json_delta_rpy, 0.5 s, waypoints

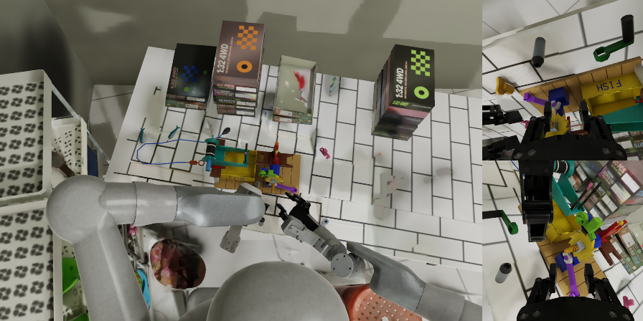R 393 -87 131, 74 55 -37, 66 -55 51, 35. L 395 2 128, 31 -14 -94, 45 89 1, 36. Camera 68 54 1236, 38 -1 -93, 2 -100 2

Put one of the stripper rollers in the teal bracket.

{"right": {"position": {"x": -18.4, "y": -60.4, "z": -14.5}, "rotation": {"roll": 7.2, "pitch": 11.4, "yaw": 0.4}, "grip": 0.52}, "left": {"position": {"x": -34.6, "y": -23.0, "z": -44.9}, "rotation": {"roll": -0.9, "pitch": 0.0, "yaw": -4.4}, "grip": 0.51}}
